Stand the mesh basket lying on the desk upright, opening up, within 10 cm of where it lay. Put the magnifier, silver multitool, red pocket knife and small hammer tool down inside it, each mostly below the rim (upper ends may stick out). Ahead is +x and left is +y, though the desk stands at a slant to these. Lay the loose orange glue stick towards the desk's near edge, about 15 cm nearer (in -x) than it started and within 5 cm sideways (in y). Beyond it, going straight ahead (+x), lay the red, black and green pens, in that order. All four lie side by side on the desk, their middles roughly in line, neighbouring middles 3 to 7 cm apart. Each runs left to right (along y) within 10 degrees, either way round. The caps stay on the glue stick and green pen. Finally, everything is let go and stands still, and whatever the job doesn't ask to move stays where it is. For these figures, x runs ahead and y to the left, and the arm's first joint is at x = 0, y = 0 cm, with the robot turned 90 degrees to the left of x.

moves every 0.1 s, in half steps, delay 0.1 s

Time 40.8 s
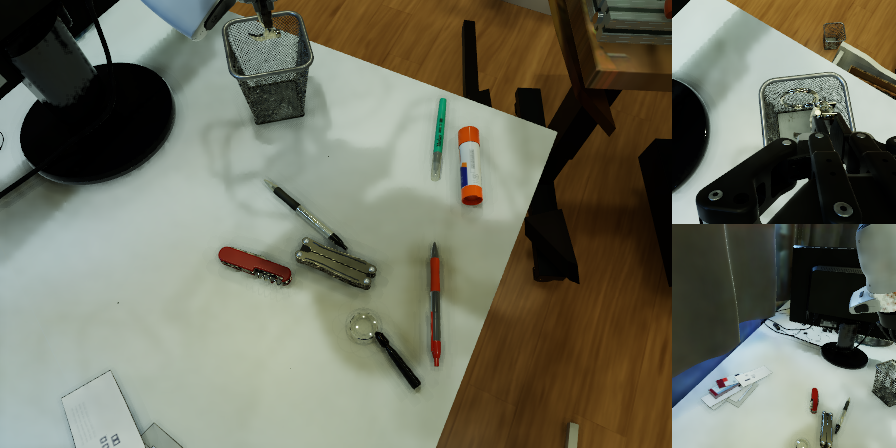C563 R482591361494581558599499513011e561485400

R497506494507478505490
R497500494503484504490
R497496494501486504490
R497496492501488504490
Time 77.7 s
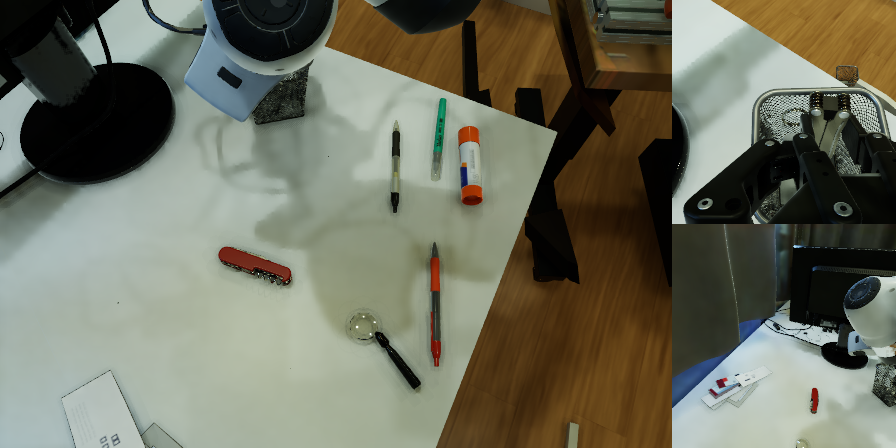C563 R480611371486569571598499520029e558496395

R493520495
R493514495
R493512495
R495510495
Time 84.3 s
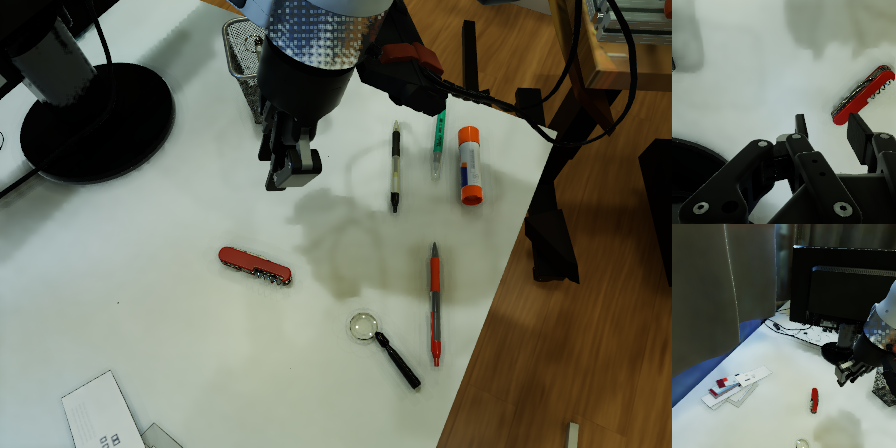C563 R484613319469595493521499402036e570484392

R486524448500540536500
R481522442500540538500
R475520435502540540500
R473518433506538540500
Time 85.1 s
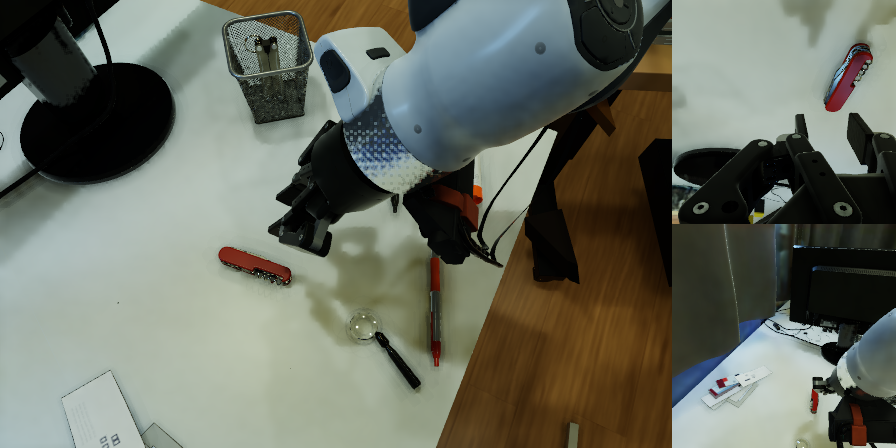C563 R486618309445582512479500402036e589499371

R478504453508516523500
R484506452507514521500
R489506453507514519500
R491506455507514519500
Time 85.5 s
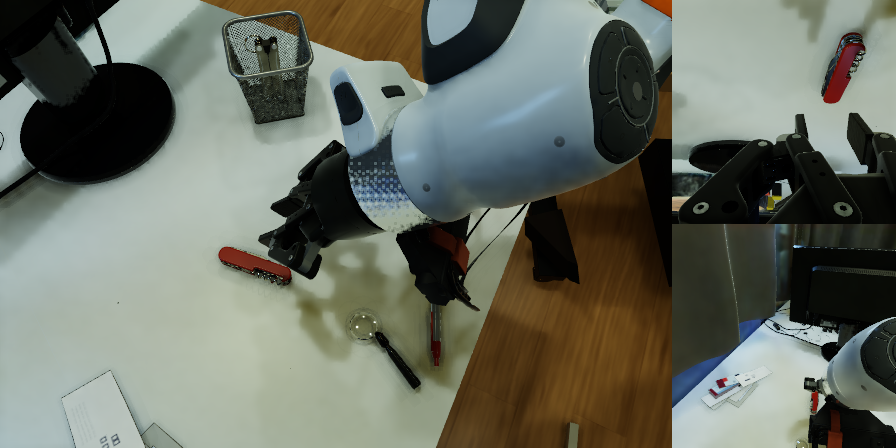C563 R484619307440578519471500404036e591505368

R490506453507512519500
R493504459506508515500
R494502462506502511500
R495500468503498508500
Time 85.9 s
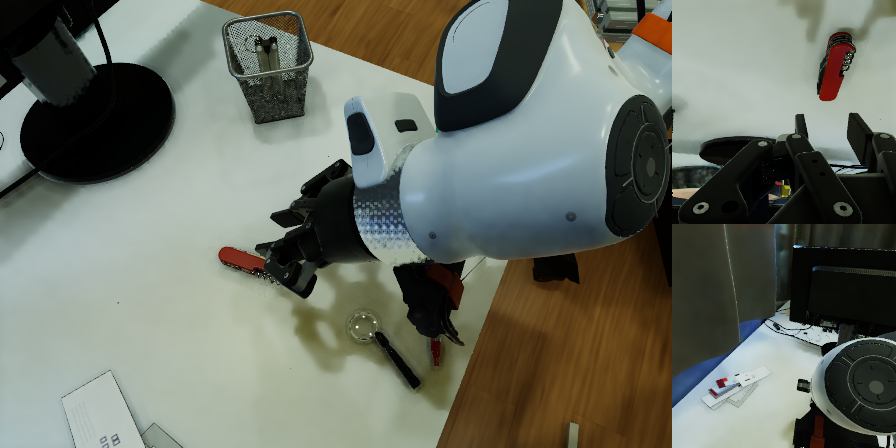C563 R484620304438574525463500407036e592511366

R496498472503498508500
R498498476503498506500
R500498476503498506500
R502498475503496506500
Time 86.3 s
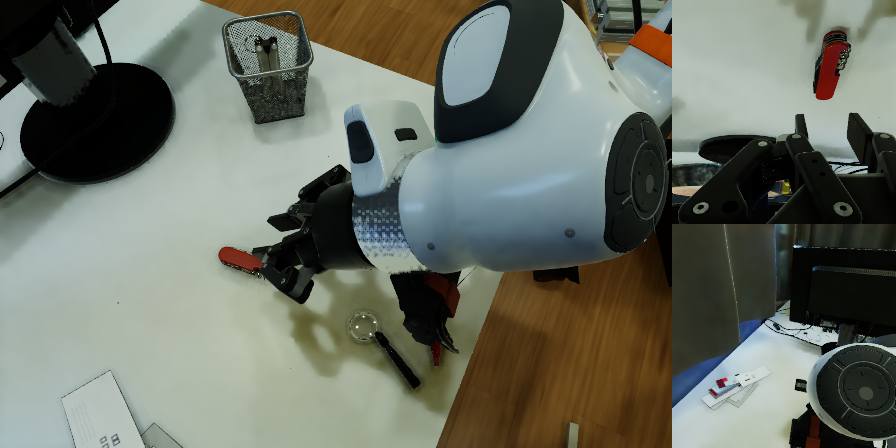C563 R483620303437573525463500407036e592513366

R501498480
R500498488
R497498496
R496496501
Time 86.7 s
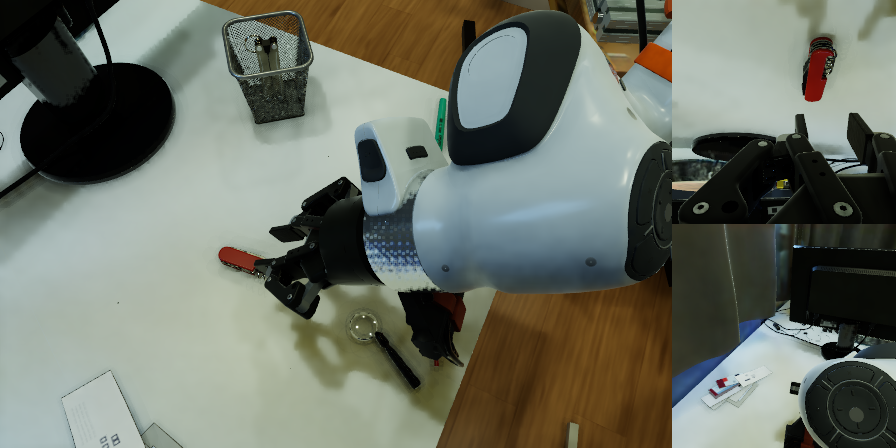C563 R484620300435571525464500407036e594516365

R496496503
hold
hold
hold
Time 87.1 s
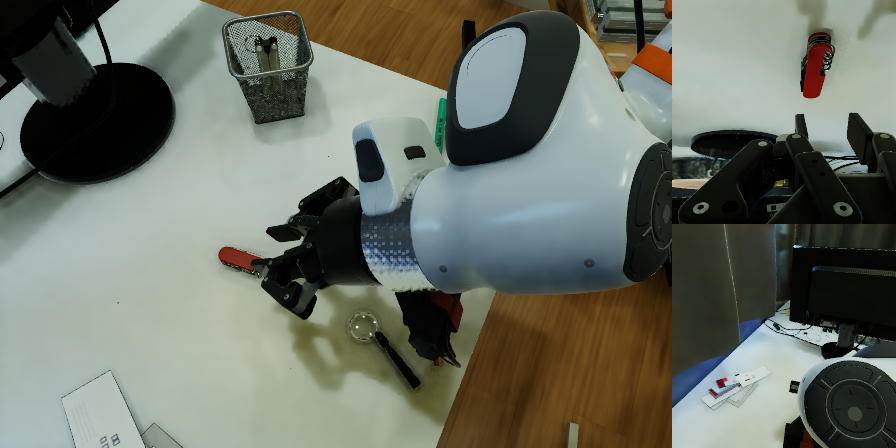C563 R483620300434571525464500407036e593516365

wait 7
R504500501
R504500499
R504524501
R504542501
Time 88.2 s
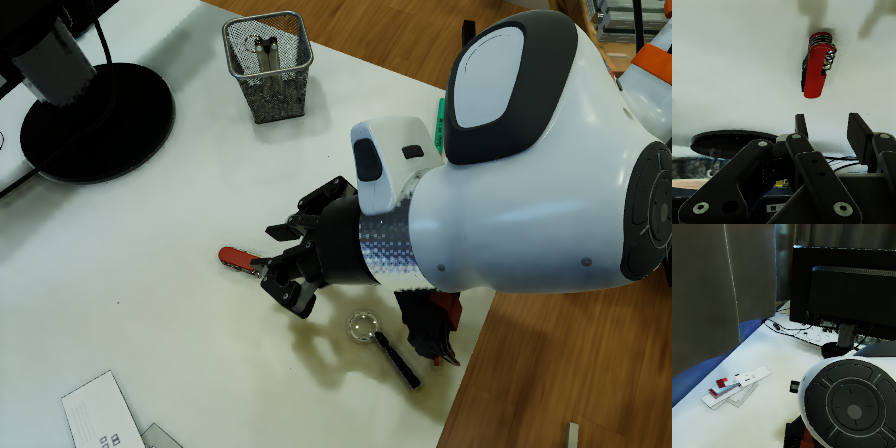C563 R483620301435571525464500407036e593517365

R503554504
R498548502
R493546497
R491542491
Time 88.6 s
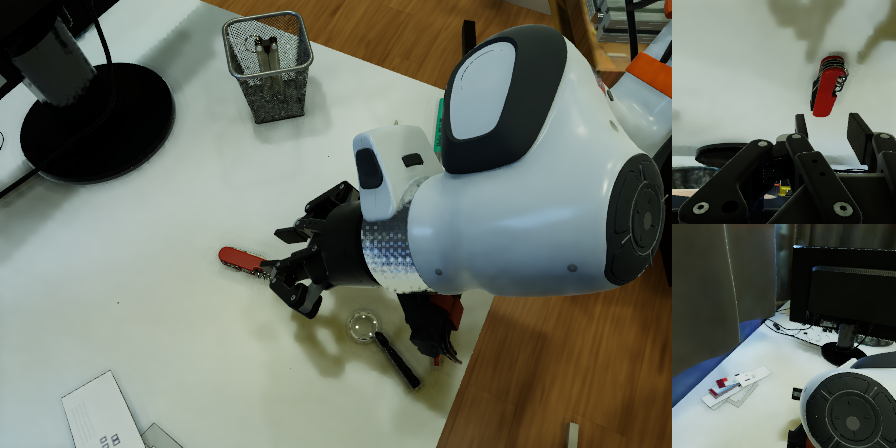C563 R485625302437573526464502407036e593518365

R490540487
R490538485
R490534485495500505500
R488530486495500505500
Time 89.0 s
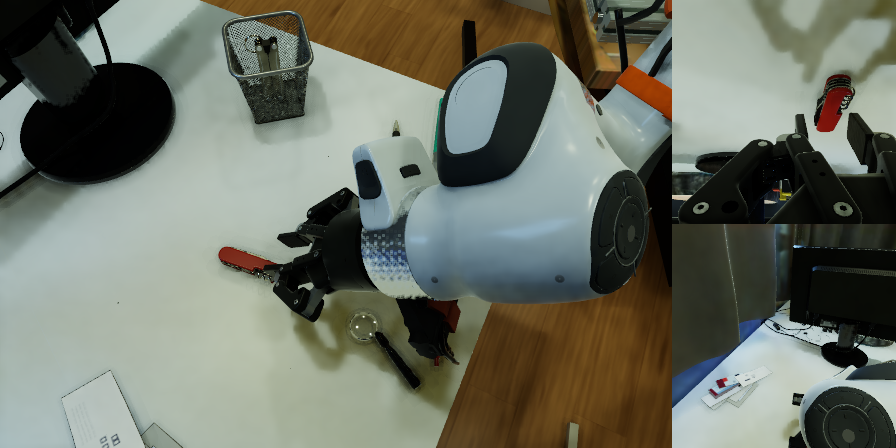C563 R485629303437573527464503407036e592521364

R488528486495500505500
R488526486495500505500
R490524487495500505500
R490524487497500505500
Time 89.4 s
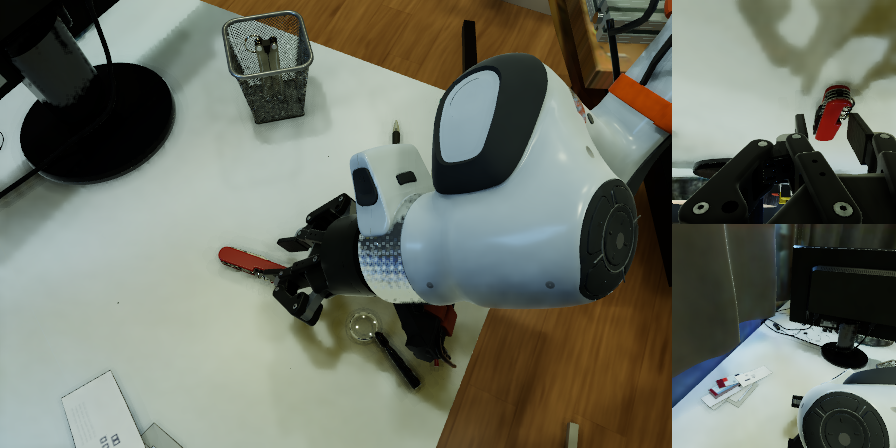C563 R485631303437573527464503407036e591523365

R492522487497500507500
R492520489497500507500
R493518491497500507500
R491514491497500507500
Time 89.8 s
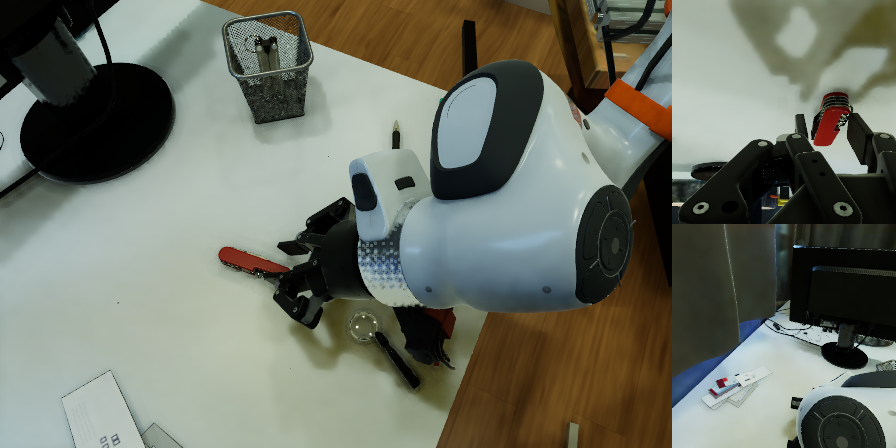C563 R485633302437573526464503407036e591524365

R491512491495500507500
R491512491495500507500
R491512491495500505500
R491510491497500505500
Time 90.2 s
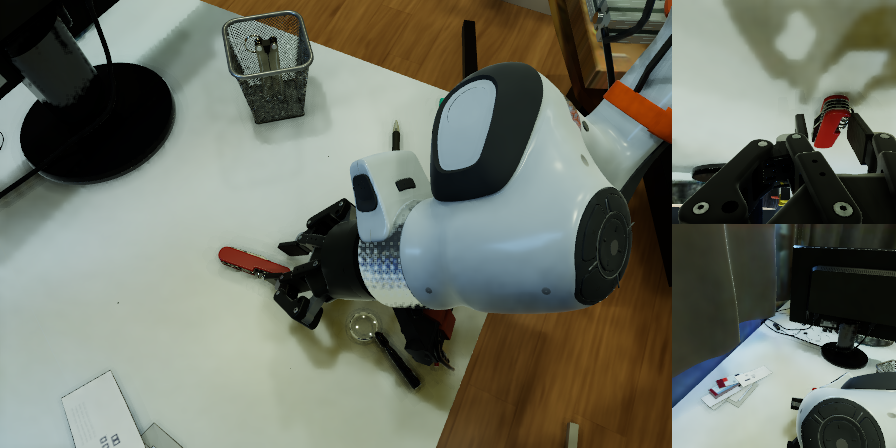C563 R485633302437573526464502407036e591525365

R491506493
R491502495
R493498497
R496496499
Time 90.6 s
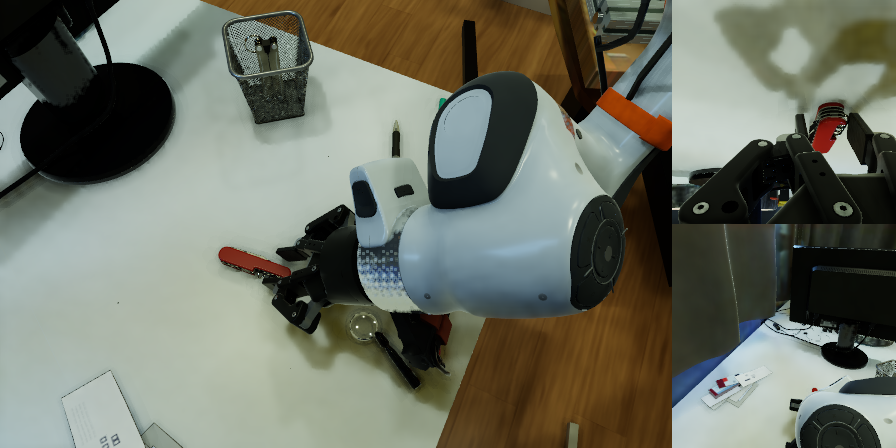C563 R484635301436572525464501407036e590526365

hold
hold
hold
hold
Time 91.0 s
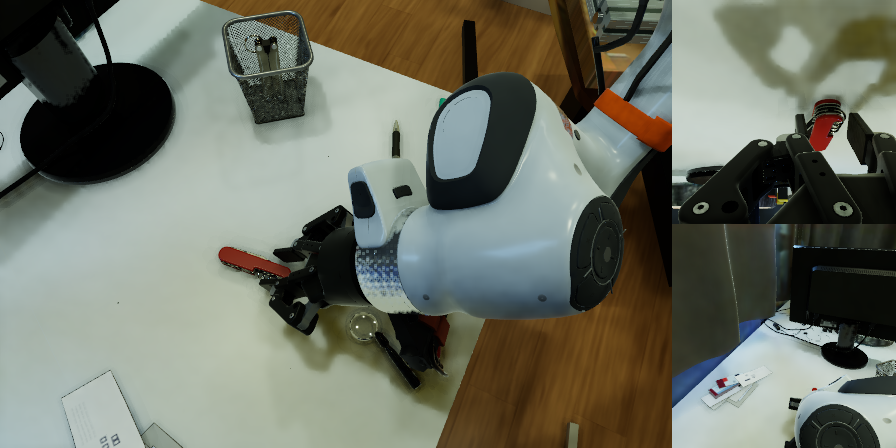C563 R483634301435572525464500407036e590527365

hold
R502500502500500500463
R502498502500500500463
R502498502500500500466
R502498502500500500476
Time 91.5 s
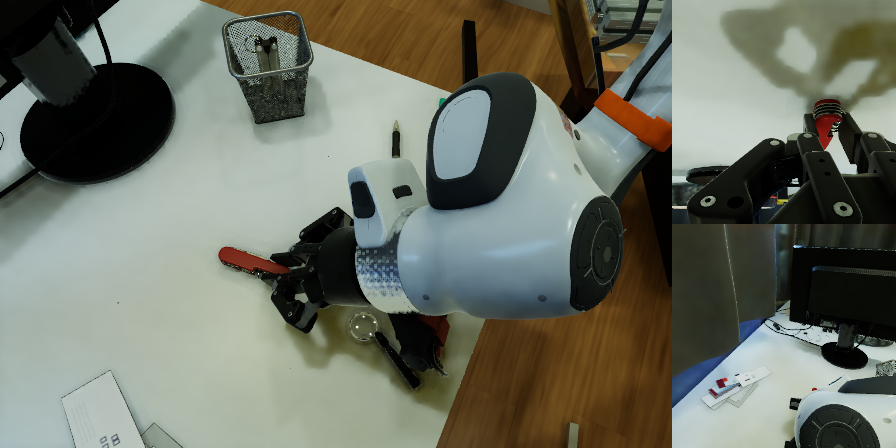C563 R483634301435572525464500407019e590527365

R502468502500496498481
R502438502499494496481
R505422507498482488481
R510416513499470478490
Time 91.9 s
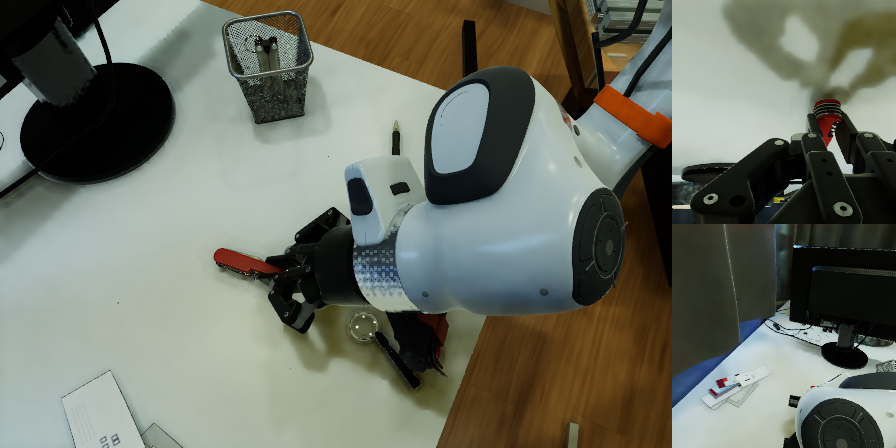C563 R482632299435572522466498406019e590524365

R516422524497460470490
R523432531499456466490
R530440536500454464490
R536444533502452461490
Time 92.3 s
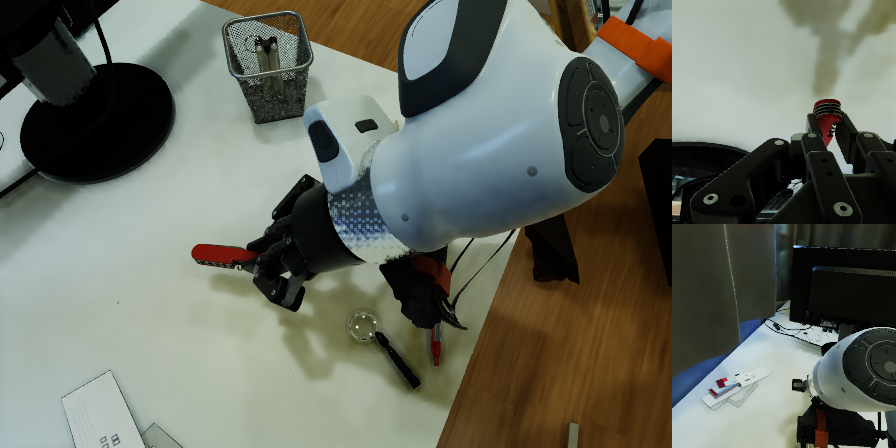C563 R479620300441580508486499401019e587509369

R539444530502450461490
R539442528502448463490
R535440531505448465490
R536440533505448465490
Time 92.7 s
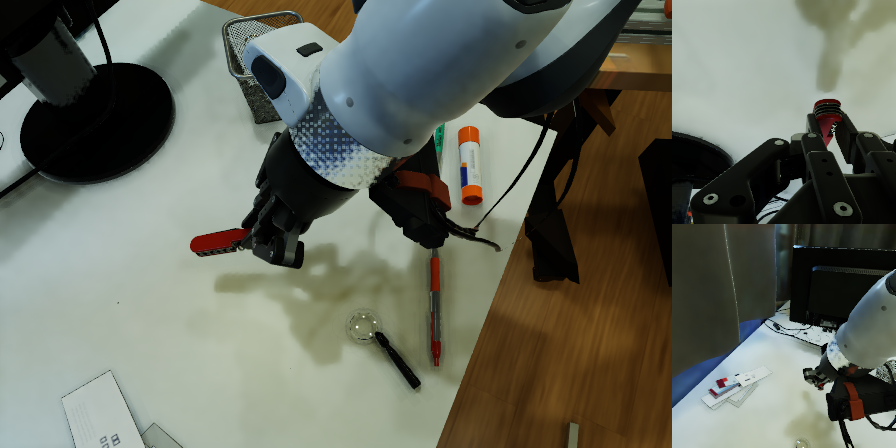C563 R480615303453588498506500400019e579497377

R534442533507448465490
R534446537509450466490
R535448541513450466490
R535452541515450467490
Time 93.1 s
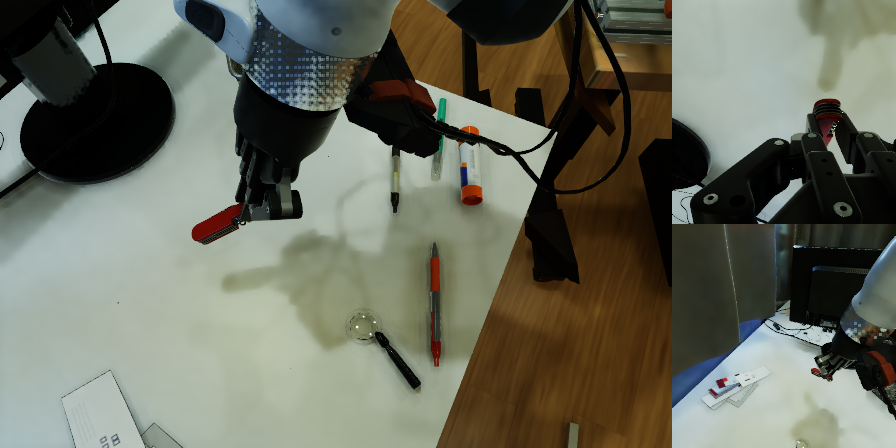C563 R480608308469595491529500404019e569488388

R535454543515450467490
R529456542515448469490
R523458541518448471490
R518460540518450471490
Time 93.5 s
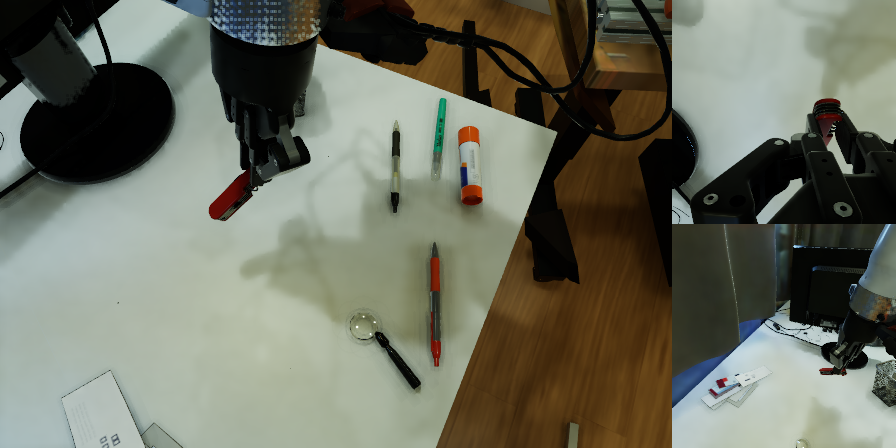C563 R482602316487599493554501416019e564484397

R516462538518450473490
R514464538520450473490
R512468539520450474490
R510472537521450476490
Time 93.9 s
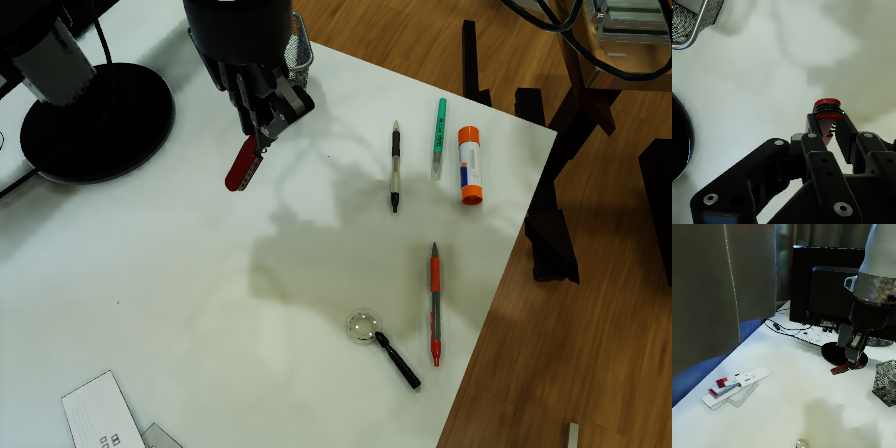C563 R484597324500600503572502431019e561484401

R506478536523450478490
R502484538525450480490
R496484539525452482490
R494484541528452483490
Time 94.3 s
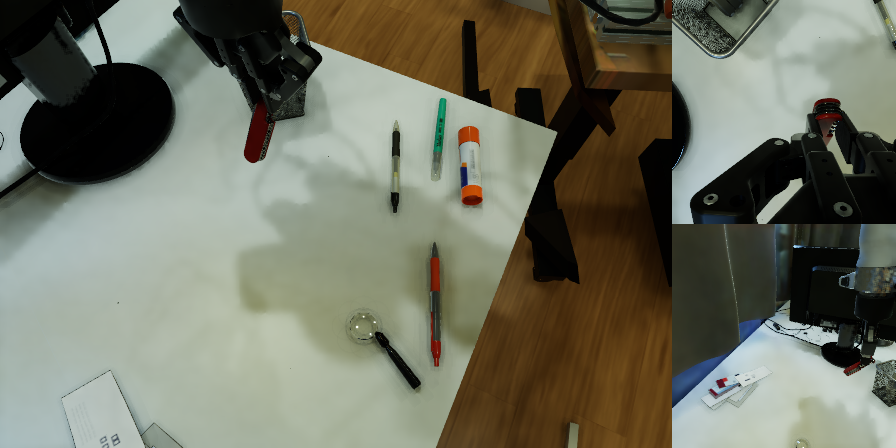C563 R485594330508599514585501448019e560486401

R492482542528452487490
R492482542529450489490
R494480541531450491490
R494478541531450491490
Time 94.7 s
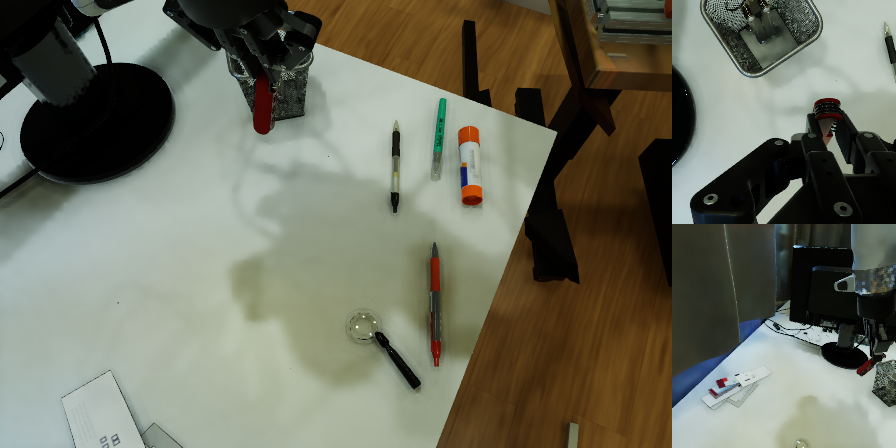C563 R484592339509595531596500472019e559490399

R495476543534450495490
R493476544534452497490
R495480531526466498490
R495480531524468498490
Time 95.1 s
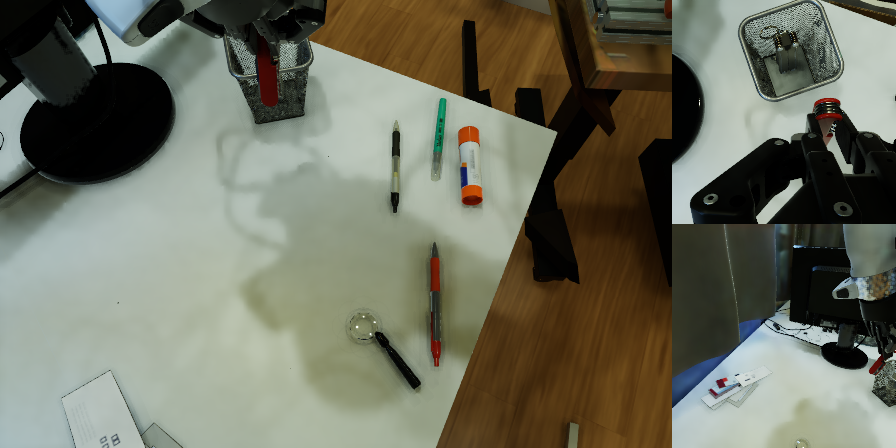C563 R484591345504590544600500492019e559490397

R495480533522470500490
R495478535522470500490
R501480530518476501490
R505478530518478501490
